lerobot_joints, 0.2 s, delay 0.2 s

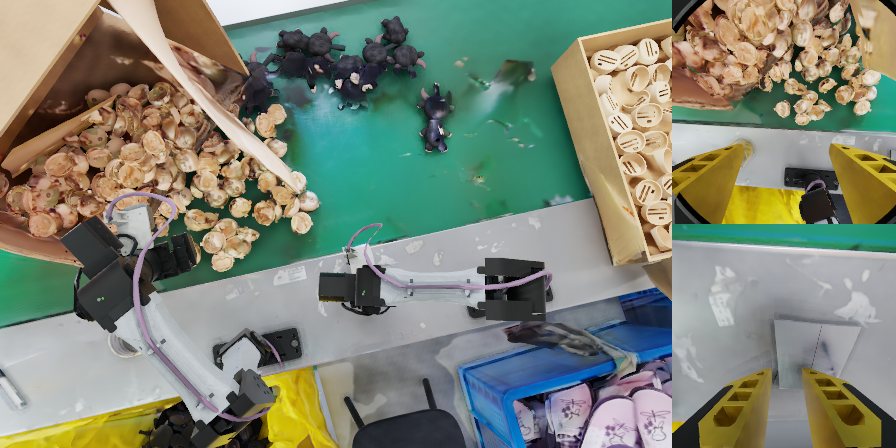R joints 76 109 73 -55 0 72, 81 22 29, -1 -3 -100, 7 -100 3, 30. L joints 28 74 87 -84 7 23, 229 398 256, 34 4 -94, 7 -100 -2, 88. Camera 78 92 1094, 16 -3 -99, -21 -98 0
{"right_j1.pos": 75.6, "right_j2.pos": 108.9, "right_j3.pos": 72.8, "right_j4.pos": -55.5, "right_j5.pos": 0.0, "right_j6.pos": 71.7, "right_grip.pos": 32, "left_j1.pos": 28.2, "left_j2.pos": 74.2, "left_j3.pos": 87.0, "left_j4.pos": -84.3, "left_j5.pos": 7.2, "left_j6.pos": 23.3, "left_grip.pos": 93}

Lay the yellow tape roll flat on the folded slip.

{"right_j1.pos": 65.9, "right_j2.pos": 94.4, "right_j3.pos": 73.4, "right_j4.pos": -69.3, "right_j5.pos": -0.4, "right_j6.pos": 62.0, "right_grip.pos": 32, "left_j1.pos": 49.0, "left_j2.pos": 75.9, "left_j3.pos": 73.0, "left_j4.pos": -81.7, "left_j5.pos": 6.0, "left_j6.pos": 49.2, "left_grip.pos": 59}
